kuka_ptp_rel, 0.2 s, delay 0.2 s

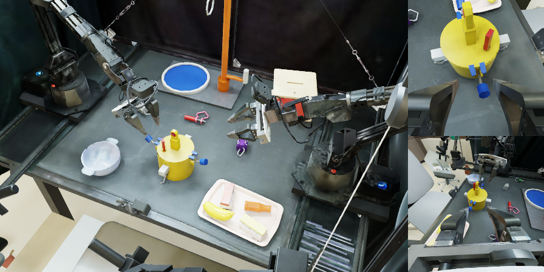R joints 6 -44 70 -71 -12 67, -78 -176 199, -30 87 -39, 95 32 0, 45. L joints -13 -5 39 -9 17 12, -106 72 131, -21 -60 -77, -95 32 1, 47. Camera -772 -386 948, 62 26 -74, 39 -92 0

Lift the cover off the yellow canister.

R: PTP_REL {A1 3.11, A2 -1.86, A3 0.20, A4 -2.91, A5 3.87, A6 4.39}
R: GRIP(46.4)
L: PTP_REL {A1 8.58, A2 4.69, A3 -4.00, A4 -19.93, A5 13.97, A6 31.93}
L: GRIP(48.3)
